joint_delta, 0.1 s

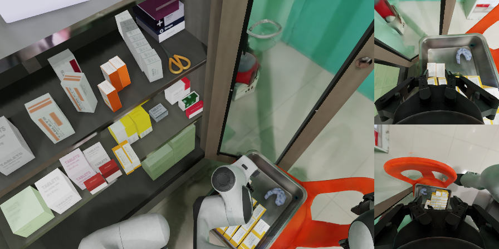R joints 43 -46 -27 -126 -18 84 67, 335 -230 469, -1 1 -100, -100 1 1, 85. L joints 54 -50 -93 -153 -99 146 9, 427 50 123, 44 -12 -89, -24 -97 1, 47. Camera 19 31 1164, 41 28 -87, 57 -82 0

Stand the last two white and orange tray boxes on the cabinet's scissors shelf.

L500500500500500500500503
